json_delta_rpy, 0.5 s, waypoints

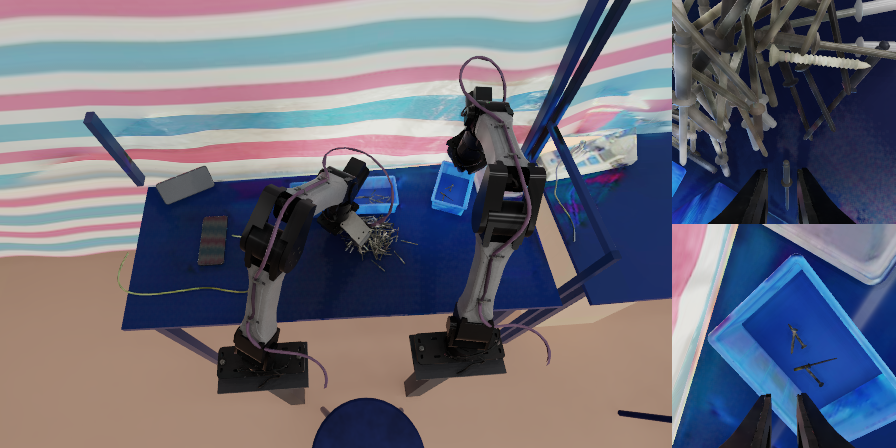R 446 -306 115, 19 -4 -98, -89 -43 -15, 13. L 346 33 18, 13 6 -99, -75 66 -6, 14. Camera -172 44 973, 48 -1 -88, -6 -100 -2

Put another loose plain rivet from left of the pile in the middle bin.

{"right": {"position": {"x": 0.1, "y": 0.0, "z": 0.1}, "rotation": {"roll": 0.0, "pitch": 0.1, "yaw": 0.0}}, "left": {"position": {"x": -0.6, "y": 0.8, "z": -3.9}, "rotation": {"roll": 0.3, "pitch": 0.5, "yaw": 0.0}, "grip": 0.17}}
